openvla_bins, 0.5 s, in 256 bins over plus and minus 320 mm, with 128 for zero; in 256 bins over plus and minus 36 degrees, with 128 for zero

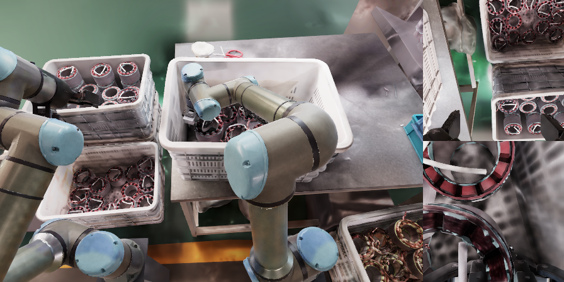R -54 -58 1084, 2 54 84, -95 -26 19, 22. L -383 -108 736, 2 8 100, -100 0 2, 88. Camera 982, -2 -54 -84

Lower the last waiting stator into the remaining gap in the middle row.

128 132 134 128 128 128 0 128 128 128 128 128 128 255
